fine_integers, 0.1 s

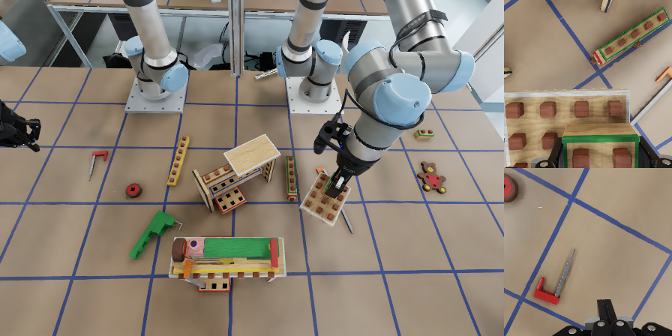R 457 -587 207, 0 0 -100, 50 -87 0, 0. L 596 273 251, 0 0 -100, -83 56 0, 64. Camera 869 24 809, -50 5 -87, 2 100 4
45738,-58742,20732,30323,8135,-18,0,59630,27301,25130,14651,-27771,-24,6379

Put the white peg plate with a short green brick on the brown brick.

45741,-58739,20747,30332,8136,-26,0,58988,25056,25354,14286,-28045,41,2329
